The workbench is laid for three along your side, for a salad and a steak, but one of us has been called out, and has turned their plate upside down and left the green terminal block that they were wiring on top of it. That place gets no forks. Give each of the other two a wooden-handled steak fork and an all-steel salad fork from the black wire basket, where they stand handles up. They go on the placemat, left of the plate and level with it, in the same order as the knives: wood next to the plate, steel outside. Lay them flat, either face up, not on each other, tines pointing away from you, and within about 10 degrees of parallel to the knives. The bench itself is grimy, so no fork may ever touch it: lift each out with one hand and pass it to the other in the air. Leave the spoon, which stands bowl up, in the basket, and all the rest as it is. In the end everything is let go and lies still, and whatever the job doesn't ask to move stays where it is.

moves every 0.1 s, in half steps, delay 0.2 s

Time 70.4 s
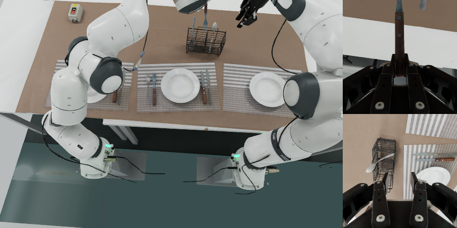C570 R573689430470595499501500400042e600624311 L537678461511575565401514501015e436645345

R414494500 L438518440469466466490
R408496505502500496500 L440518440470468468490
R428498507 L454514447476476474490
R431498511 L456514447476474476490
R427500513504502496500 L456516447476472474490
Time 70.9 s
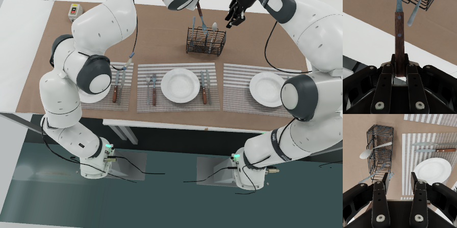C570 R559687429471596498502499400042e598624312 L526680456513583555408530476015e429638341

R439500514 L464514452478476478490
R429500511 L458514451476474478490
R423498512 L454514449474472478490
R437498511504500498500 L460512453479476481490
R429498511 L454512449477472482490
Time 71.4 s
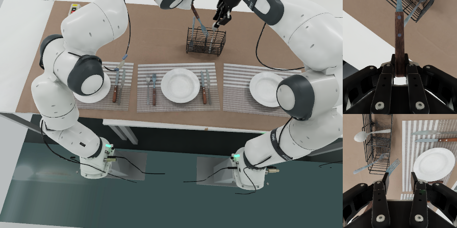C570 R547687428473596498501498400042e596625314 L520681453515587547416536460015e424635338

R423498514504500496500 L450512443472468478490
R441498514 L460512449477474484490
R441498514 L452512449475472484490
R443498514 L450512445473466482490
R447498514 L444514442468462480490
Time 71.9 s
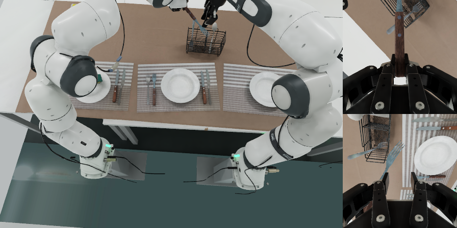C570 R534686428474597498502499400042e593626317 L513683449517590539429539442015e420632335

R451498512 L438514442466458480490
R463500511 L436514441466456480490
R473500512502500498500 L436514441467456482490
R485500511 L437514438467456484490
R493500511 L437514438465456485490
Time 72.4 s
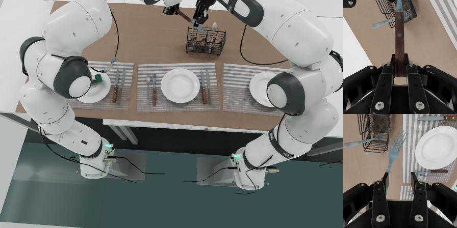C570 R524685428475597499502499400042e590628320 L503685443519595526451532419015e416629332

R497500508 L439514438465454487490
R498502506 L444512442467456486490
R498502504 L458510451475468490490
L466508452477472492490
L471508454479474491490
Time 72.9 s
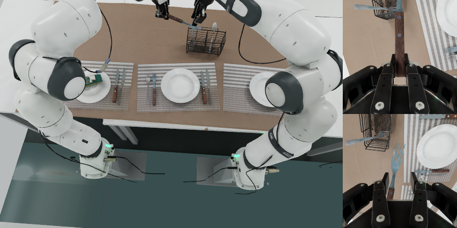C570 R522685429475597499502499400042e590628321 L493687437521597513476518404015e412627329

L473506454481476491490
L477506460483480493490
L477504460485482493490
L481504461485482493490
L481504461485482493490
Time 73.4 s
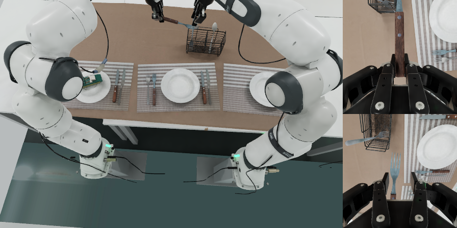C570 R522686429475597499502500400042e589628321 L487688434521598506490508401015e411626327

L483504463488486495490
L487502465488488495490
L489502465490488495490
L494500468492490495490
L496500470494494494490
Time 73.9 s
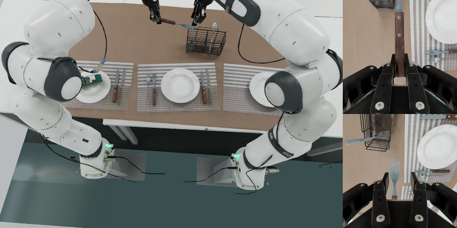C570 R522686430475597499502500400042e589628321 L485689433521598502498503400015e410626327

L498500470494496494490
L498500470494496494490
L498498472496496494490
L498498472496496494490
L498498472496496494490
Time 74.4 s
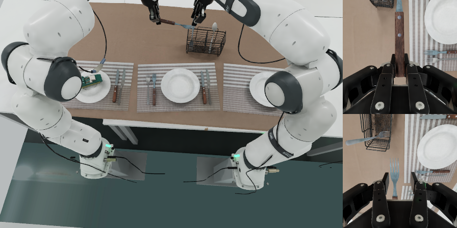C570 R522686430475597499502500400042e589628321 L484689432521598501499502400015e410626327

L498500472496496494490
L498500472496496494490
L498500472496496494490
L498500472496496494490
L498500474496496494490
L496500476496496494490
L499498484
L501500490
L503502492
L504502494
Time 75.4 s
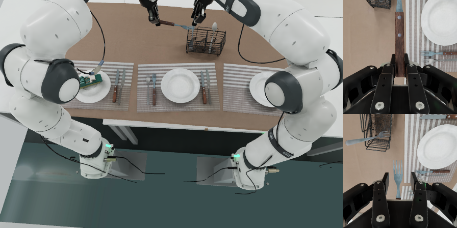C570 R522686430475597499502500400042e589628321 L483689430523597500501500400015e409625325

L504502494
L504502494
L504500494
L504500494
L504500494
L504500494
L504500494
L502500496
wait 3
L504502500
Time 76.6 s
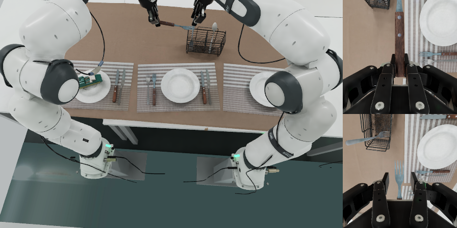C570 R522686430475597499502500400042e589628321 L483689429524597499501499400015e409625324

hold
hold
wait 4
R482496499
R464494499
R434492499502500502500
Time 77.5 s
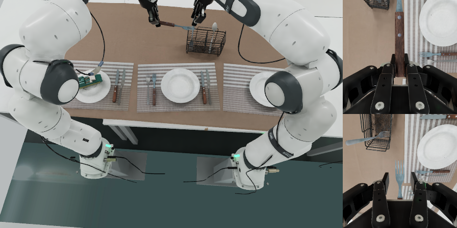C570 R522686430475597499502500400042e589629322 L484689429524597499501499400015e409625324

R412490500
R416492506504500502500
R417500510
R423506514
R441506514
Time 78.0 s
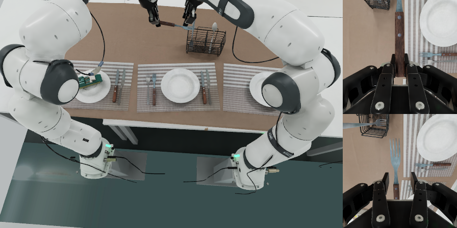C570 R511684427475597501501501400042e587629323 L484689429524597500501499400015e409625324

R449514516500502502500
R455518515
R467516514
R471518512
R475518510
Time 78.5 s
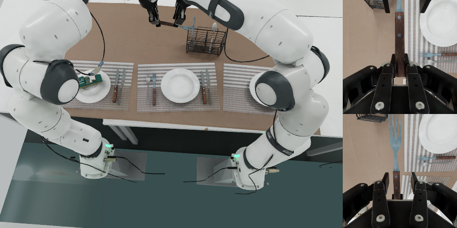C570 R501686428474597501500501400042e583632326 L484689429524597500501499400016e409625324

R479518510
R479518510
R483514509
R484516507
R484516507
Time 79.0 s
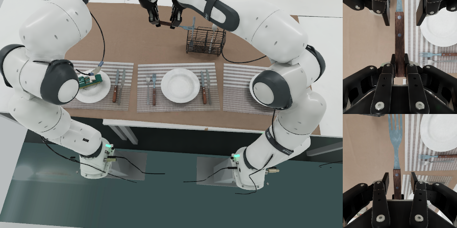C570 R498689428474597501500501400042e582633327 L484689429524597500501499400016e409625324

R486516507
R488514507
R492510507
R494508504
R494506504
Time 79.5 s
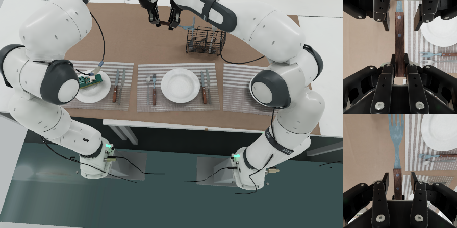C570 R496691428474596501500501400042e581634328 L484689429524597500501499400016e409625324

R494506504
R494506504
R494506504
R494506504
R494504504
R496504502
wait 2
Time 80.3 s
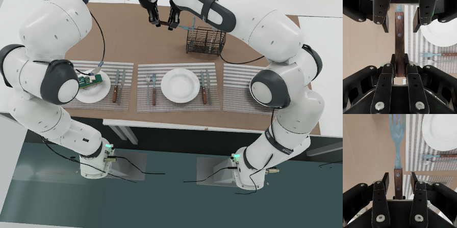C570 R496692429474596501500501400042e581634328 L484689429524597500501499400016e409625324

hold
hold
R500498502502500500460
R500498502502500500460
R500498500500500500460
R500498500500500500476
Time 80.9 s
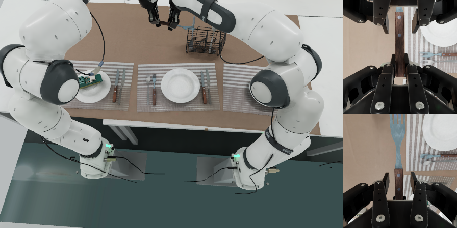C570 R496692429474596502500502400032e581634329 L484689429524597500501499400016e409625324

R500498498500500500486
R500498498500500500486
R500498498500500500486
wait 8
L500500500502500502527
L500500500502500502527
L500500500502500502527
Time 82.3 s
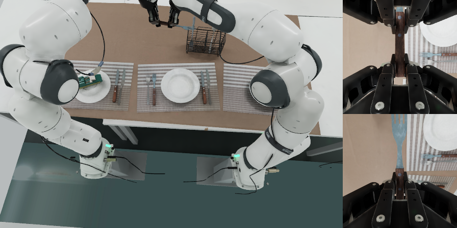C570 R495692429474596502500502400014e581634329 L484689429524597500501499400015e409625324

L500500500500500502518
R504500502 L498500500500500502506
R506500502
R506500502
R506500502
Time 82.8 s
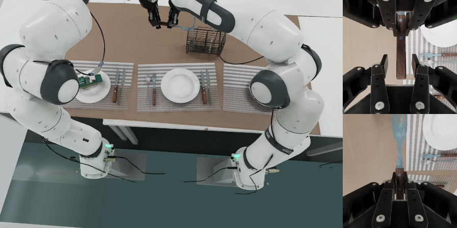C570 R495692429474597502500502400014e581634328 L484689429524597500501499400042e409625324

R506500502
R506500502
R506500502
R506500502
R528500500 L478488500
R550500500 L460474499
R573508489502490498490 L450468500500496502500
R588514474504480498490 L446466500500494502500
R593520459504474498490 L448470500500494502500
R590526445506470498490 L466484500500486504500
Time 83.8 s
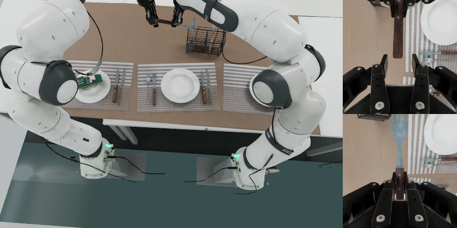C570 R502692431475597503501503400014e583633327 L481686430524597501504500400042e408625323

R586532436506466498490 L482498501502480504500
R575534434506464498490 L492508503502476504500
R575536430504462500490 L500516506504472504500
R575536432504460500490 L509520509506468504500
R571534435504462500490 L513522509506468504500
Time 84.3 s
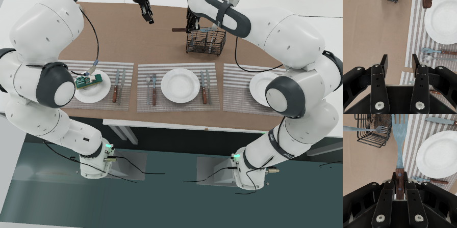C570 R518696424480598502519506402014e589627317 L476683431523597504515500401042e406624321

R571534435506462500490 L515522509506466504500
R571534435506462500490 L515522511508464503500
R568532437506462500490 L515520511508466503500
R572532437504462500490 L515522511508466501500
R574532437506460500490 L517522511508466501500
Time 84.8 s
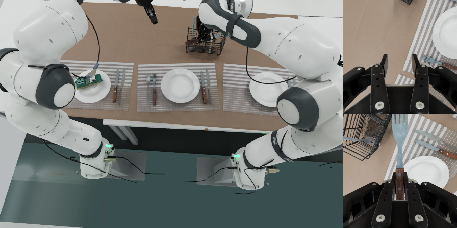C570 R532703415484599501541508409014e594623307 L479687433520597512537503407042e407624320

R572532439506462500490 L515522513508466499500
R572532439506460498490 L515522513508466499500
R574532437506460498490 L517524515508466499500
R572530441506462498490 L515524515508468499500
R578532442506460496490 L519524517508466497500
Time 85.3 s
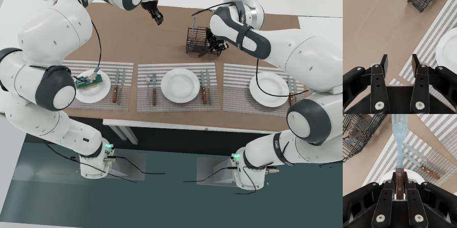C570 R546709406487599500561508421014e598621297 L482690435517597520557506418042e408624320

R580532442506460494490 L519526519510466497500
R576530444506460494490 L519526519510468497500
R576530442506460496490 L522528520508468495500
R578530442506458496490 L524528520508466495500
R574530444506460496490 L522528522508468495500
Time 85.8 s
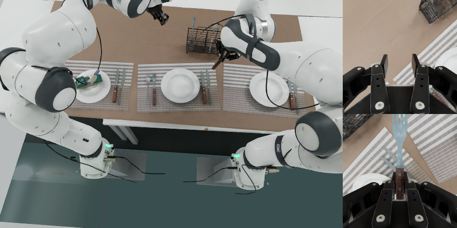C570 R560715398490600499577507437014e601621287 L485693437514595528574509434042e408624320

R576530442506460496490 L524528522510468495500
R576530442506458496490 L524528522510466493500
R574528442506460496490 L524528522510468493500
R574532444506460496490 L524528520510468493500
R574534442506460496490 L524528522509468491500
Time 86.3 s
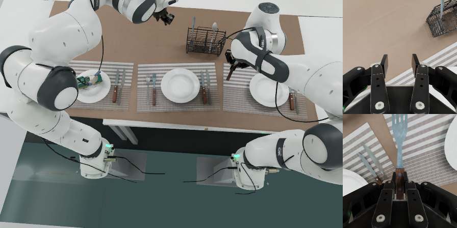C570 R574721389495600498590504457014e605622279 L488696440510593536588508453042e410625321

R572536445504460496490 L524528522509470491500
R564548447504464496490 L522528522509470491500
R555556454504468498490 L520526521509472491500
R545558461504472498490 L519524519510476493500
R534548469502476500490 L517520517508482493500
